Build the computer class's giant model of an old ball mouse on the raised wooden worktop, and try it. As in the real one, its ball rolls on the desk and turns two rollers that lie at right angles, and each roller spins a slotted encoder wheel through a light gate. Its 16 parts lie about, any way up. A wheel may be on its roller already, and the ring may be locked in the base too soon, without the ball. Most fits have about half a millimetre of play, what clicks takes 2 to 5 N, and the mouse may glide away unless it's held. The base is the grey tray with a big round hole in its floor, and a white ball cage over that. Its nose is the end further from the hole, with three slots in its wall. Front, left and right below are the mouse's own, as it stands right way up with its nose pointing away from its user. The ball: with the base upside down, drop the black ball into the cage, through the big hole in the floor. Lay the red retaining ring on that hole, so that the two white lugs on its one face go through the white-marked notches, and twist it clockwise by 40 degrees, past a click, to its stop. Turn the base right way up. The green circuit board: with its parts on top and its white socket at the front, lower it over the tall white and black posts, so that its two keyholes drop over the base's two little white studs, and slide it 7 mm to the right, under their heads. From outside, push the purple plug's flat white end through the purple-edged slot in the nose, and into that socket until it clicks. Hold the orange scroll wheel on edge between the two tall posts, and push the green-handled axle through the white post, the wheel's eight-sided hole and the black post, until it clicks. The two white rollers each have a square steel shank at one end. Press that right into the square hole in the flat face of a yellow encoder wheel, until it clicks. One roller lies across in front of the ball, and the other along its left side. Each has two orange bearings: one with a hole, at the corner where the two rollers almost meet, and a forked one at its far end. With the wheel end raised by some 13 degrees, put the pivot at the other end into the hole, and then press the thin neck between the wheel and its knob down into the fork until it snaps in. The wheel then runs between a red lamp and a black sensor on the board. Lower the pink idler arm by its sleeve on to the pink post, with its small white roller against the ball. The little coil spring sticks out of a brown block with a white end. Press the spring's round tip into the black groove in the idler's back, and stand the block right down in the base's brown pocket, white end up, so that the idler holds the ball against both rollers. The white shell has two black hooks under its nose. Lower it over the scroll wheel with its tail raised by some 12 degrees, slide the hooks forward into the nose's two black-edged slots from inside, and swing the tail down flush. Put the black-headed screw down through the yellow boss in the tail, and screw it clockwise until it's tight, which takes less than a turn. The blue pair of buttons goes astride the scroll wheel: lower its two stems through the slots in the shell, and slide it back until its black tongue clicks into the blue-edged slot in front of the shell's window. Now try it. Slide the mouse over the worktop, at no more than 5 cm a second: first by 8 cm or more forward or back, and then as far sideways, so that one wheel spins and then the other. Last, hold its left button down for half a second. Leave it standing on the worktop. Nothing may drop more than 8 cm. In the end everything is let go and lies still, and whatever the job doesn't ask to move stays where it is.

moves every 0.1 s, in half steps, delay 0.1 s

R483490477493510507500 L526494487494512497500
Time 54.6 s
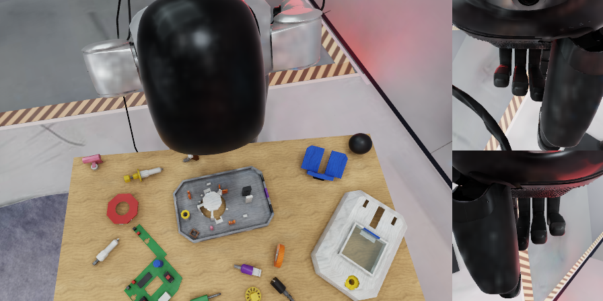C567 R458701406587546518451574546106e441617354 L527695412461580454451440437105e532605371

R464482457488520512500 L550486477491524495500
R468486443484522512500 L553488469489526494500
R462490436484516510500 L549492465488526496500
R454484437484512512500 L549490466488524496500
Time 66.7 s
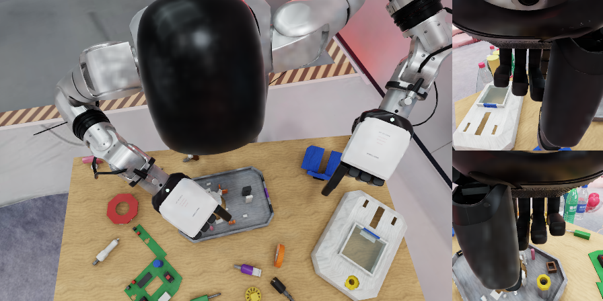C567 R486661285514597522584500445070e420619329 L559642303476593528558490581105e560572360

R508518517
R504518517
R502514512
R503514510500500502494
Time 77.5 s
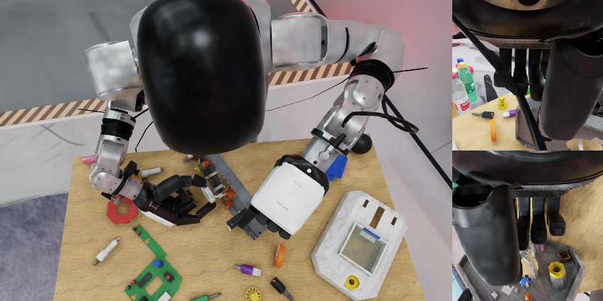C567 R486661292594481530534572439042e441628339 L513638280463587532569502572058e566597341

L493510507508506497500e500506484
L495506505e499508494
L497502504
hold
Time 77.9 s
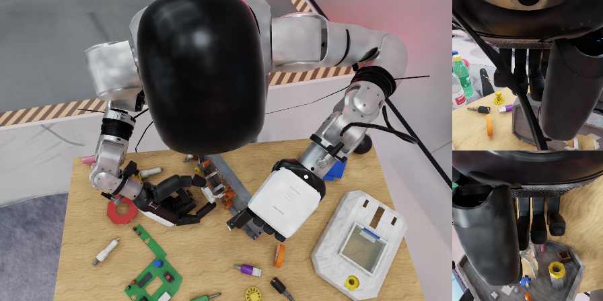C567 R486661292594481530534572439042e441628339 L512640281464585538570498571058e567597338

hold
hold
hold
hold
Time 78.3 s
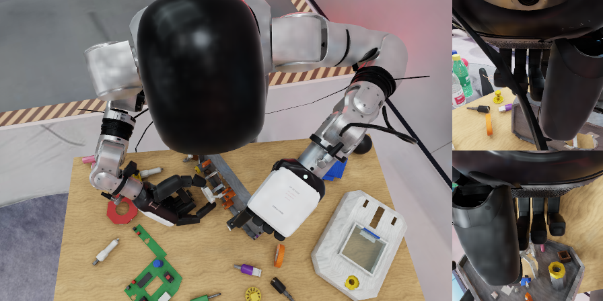C567 R486661292594481530534572439042e441628339 L512640282464585538571498571058e567598338

hold
hold
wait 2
L495516503
L491528505
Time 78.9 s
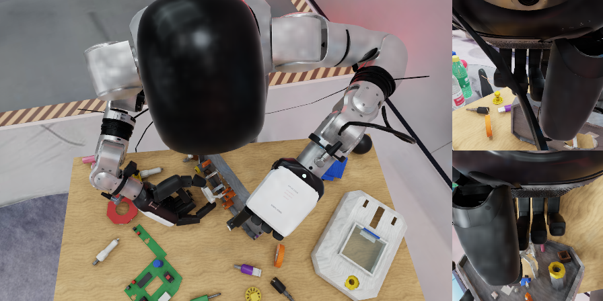C567 R486661292594481530534572439042e441628339 L512640282465586538571498570058e567598338

L491528505
L494526503498500502500
L496524501
L495524503
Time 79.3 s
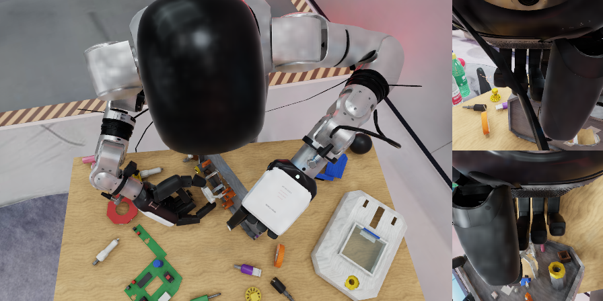C567 R486661292594481530534572439042e441628339 L510644283466586537572498570058e566599339

L495520503
L495512503
L496512501500500500491
L496512501500500500491
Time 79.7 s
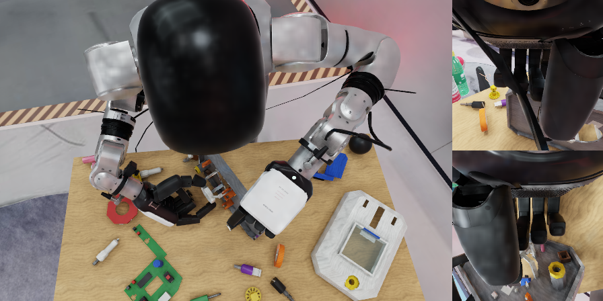C567 R486661292594481530534572439042e441628339 L510647283466586538572498569056e566600340

L496516501e489520507
L496512501e489518509
L498508502
L499504504
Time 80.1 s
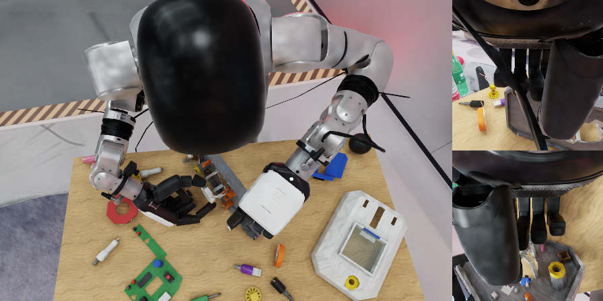C567 R486661292594481530534572439042e441628339 L509649283466586537572499570049e564603340

L497502504500500502460
L498502502500500502460
L498500502500500502482
hold
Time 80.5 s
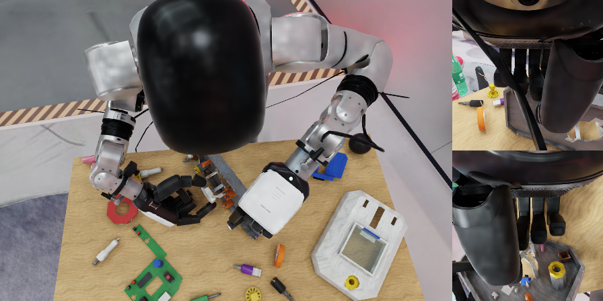C567 R486661292594481530534572439042e441628339 L509650283466586537572499569003e564603340

hold
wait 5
R500500500500500500514
hold
R498500500500500500515
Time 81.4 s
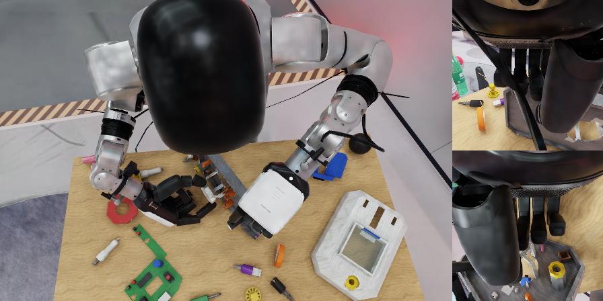C567 R486661292594482530534572439043e441628339 L509650283466586537572499569003e564603341

R500498502500500498508
R503494506501498496506
R503494506
R505494507
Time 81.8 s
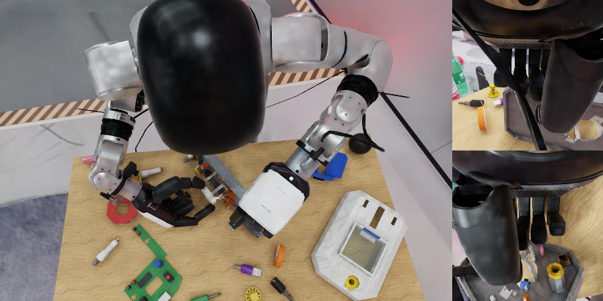C567 R485662291594483529531572438047e441628339 L509650283466586537572499569003e564603341

R505494505
R504496503500498498519
R502496502500498498519
R502498502500500500512
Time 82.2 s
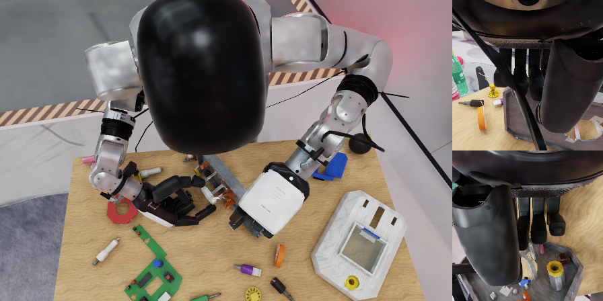C567 R486662292594482529533572438057e441628339 L509650283466587537572499569003e564603341

R502500500500500500505
hold
R500502498500500500505
R491496493500500500505
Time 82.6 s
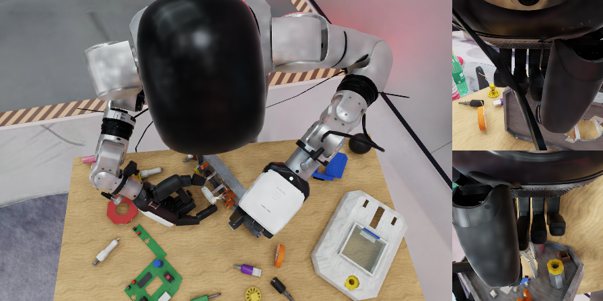C567 R486661292594482530533571438061e441628339 L509650283466587537572499569003e564603341

R484490486
R477484479
R475482476
R480488483
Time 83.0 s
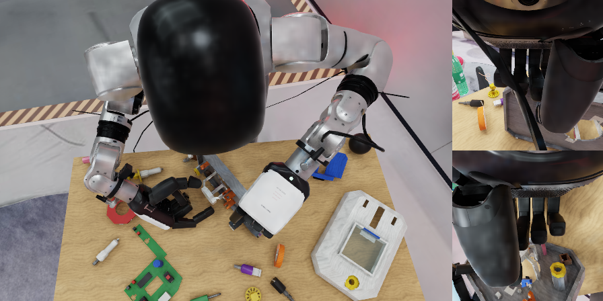C567 R484660290594482530534571438061e440629337 L509650283466587537572499569003e564603341

R482490485
R484490486
R482488483
R484490486e477492491
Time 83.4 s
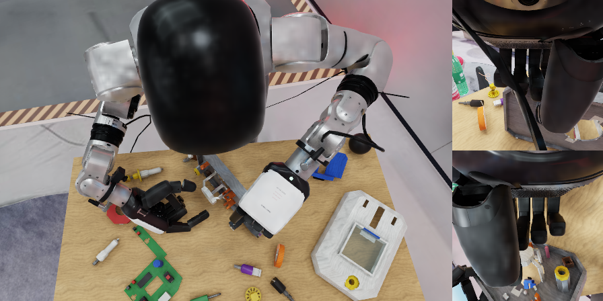C567 R481658288594482530534571439061e437629335 L509650283466587537572499569003e564603341

R484490486e475492492
R486490488
R490490488
R489494490
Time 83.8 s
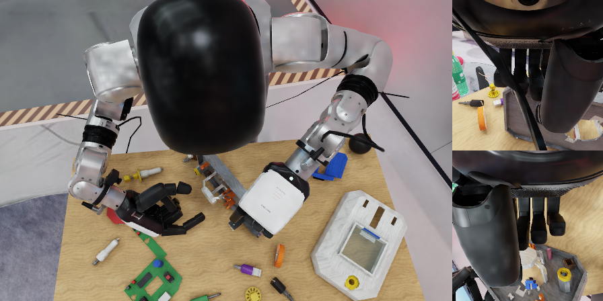C567 R479657286593482530534571439061e434628333 L509650283466587537572499569003e564603341

R491496491
R493498493
R495498495
R495498495
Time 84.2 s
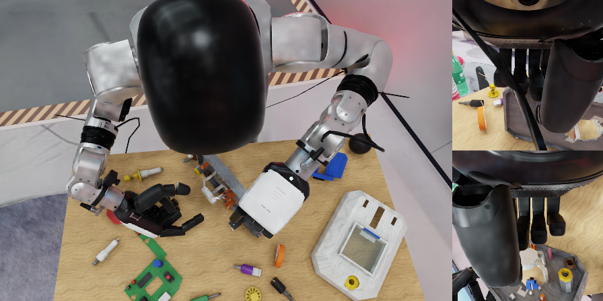C567 R478656285593481530534572439061e434628333 L509650283466587537572499569003e564603341

R495498495
R497498495
hold
hold
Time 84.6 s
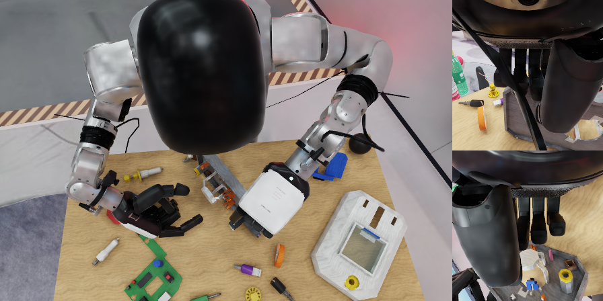C567 R478656285594482530534571439061e434627333 L509650283466587537572499569003e564603341

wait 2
R486484496493512507500
R475466492486524514500
R465452487479532519507
R460446482477532521507
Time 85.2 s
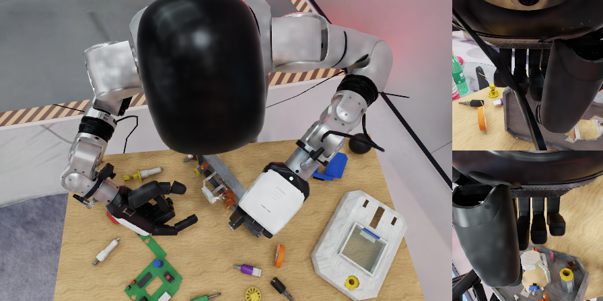C567 R475653285597487522525570433062e434626337 L509650283466587537572499569003e564603340

R452446479478532525513 L487498490510498489500
R448446479480530527512 L472494482517498478500
R442452480481528532516 L466496483524496473500
R436458481483526534513 L470506498528494472500
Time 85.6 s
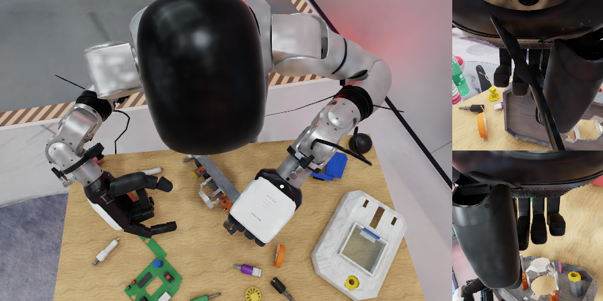C567 R467643281600503506503563422073e435623344 L506648280473588540572491568003e562607330

R432472484487524537517 L479514503530490470500
R429482486490520541513 L484514500528488470500e432528398
R431498490492516543514 L494518497527482469500e433514414
R430508494492514545510 L499516494525480469500
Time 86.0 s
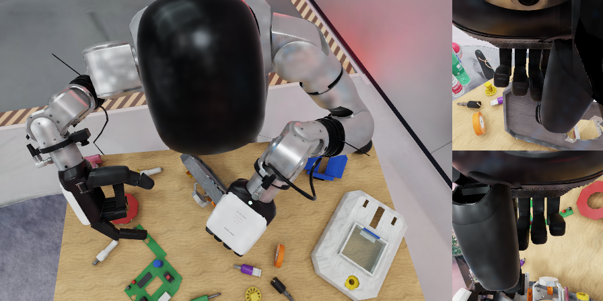C567 R457638279597522493482555418090e432619346 L500648279487584553568469566003e553613309

R437520499491512547507e467412562 L507516491522476471500
R445526500489508549500e453362574 L507514491522474475500
R463528503490508543500e464356558 L509514491519472476500e476452438
R473526490480508540500 L511512493521470479500e480440439
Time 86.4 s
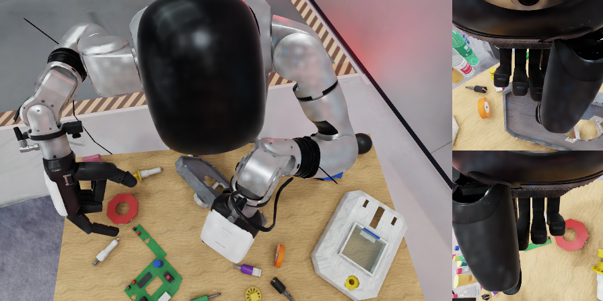C567 R445644281587548487462548421094e426604355 L501650278494577563554449567003e544611298

R470538496482508542500 L514518504523468481500
R476542501484506540500e497454506 L515520506525468481500
R471548506486508544500 L518516501521468483500
R470554514490508545500 L518512501518466484500
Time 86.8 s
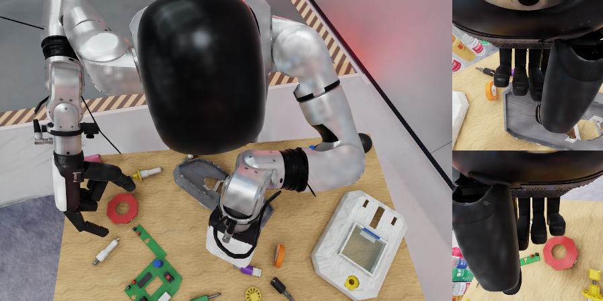C567 R439652282573565478447532422094e424591358 L503653280493569572535434566003e541604290

R473556516489510547500 L522514503518466486500
R471560520491510547500 L522514503518466488500
R466564528494512546500 L522512503516466490500
R468560530496512542500 L520508501513470494500
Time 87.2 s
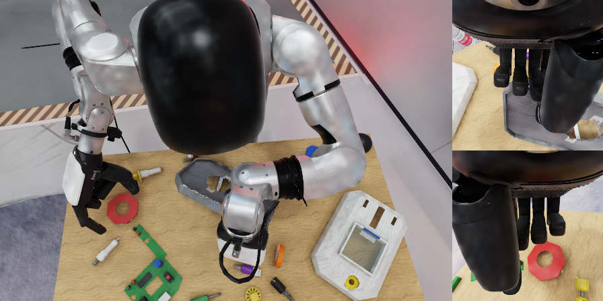C567 R436662284554579470436514424094e426595358 L507656282485560579517423562003e540601288

R472548524497510534500 L517504496509476495500
R481526518499504524500 L519506497509474495500e507482495
R486510512500500514500 L518504499509474495500e509480495
R489498507501500510500 L520506505509474495500
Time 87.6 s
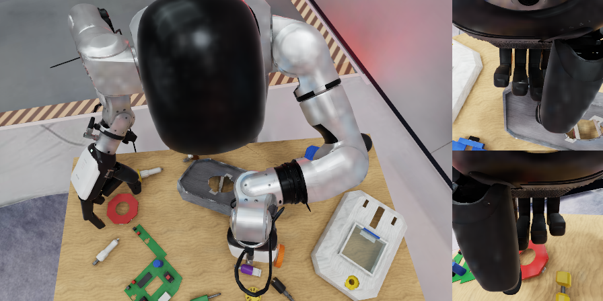C567 R433670286540585466431504428094e429601359 L510658284476554581507418557003e541601288

R490496503499500508500 L512504500505482497500
R490494503499500508500 L509502493502486498500
R490492501497498506500 L511502495502486498500
R494496501 L513502496504484499500e506484497
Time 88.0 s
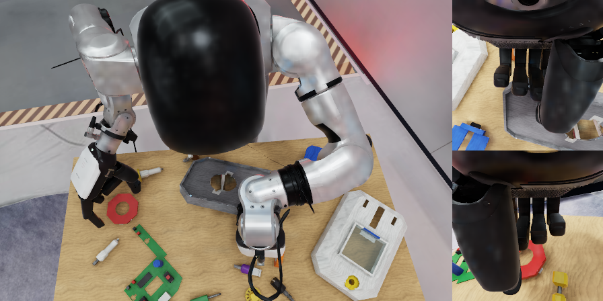C567 R432670287539586466431503428094e429601359 L513659286470550581500415552003e542600288

R496496499 L511502493502482498500e507480495
R496498499 L512502500505482497500
R496500501 L508502497503486496500
L506498489498492498500
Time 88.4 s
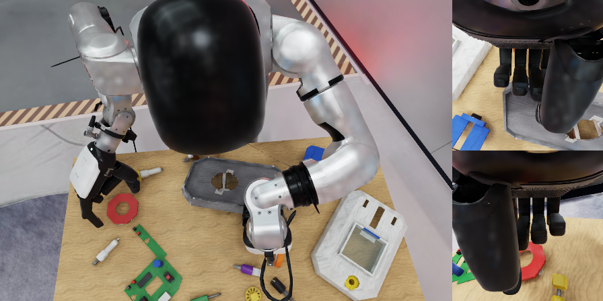C567 R432670287538586466431501427094e430601359 L515660288465547581496413549003e543598288

L504498488498494498500
L502496488
L502496486
L500496486
